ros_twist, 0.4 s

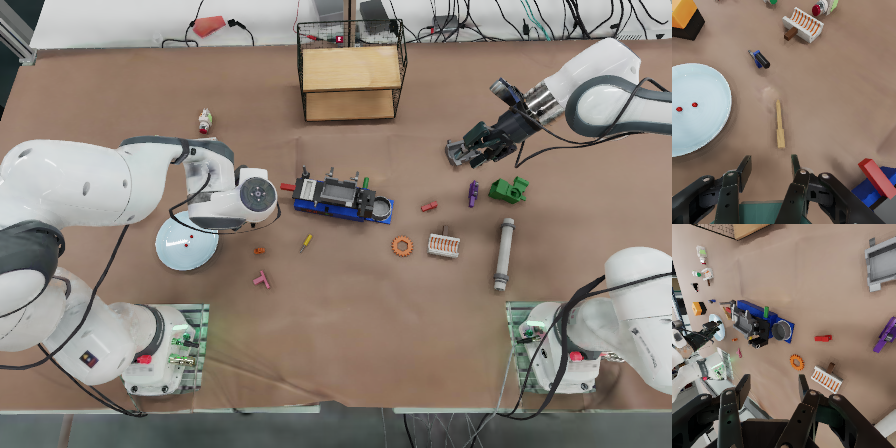R 384 -271 254, -21 60 -77, 1 -79 -61, 60. L 322 295 80, 24 29 -92, 74 -67 -2, 49. Camera -57 34 1055, 33 2 -94, -1 -100 -2

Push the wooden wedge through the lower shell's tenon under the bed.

right_twist: {linear: {x: 0.000, y: 0.000, z: 0.000}, angular: {x: 0.00, y: 0.00, z: 0.00}}
right_gripper: {position: 0.060}
left_twist: {linear: {x: 0.007, y: 0.008, z: -0.024}, angular: {x: 0.01, y: 0.00, z: 0.03}}
left_gripper: {position: 0.049}
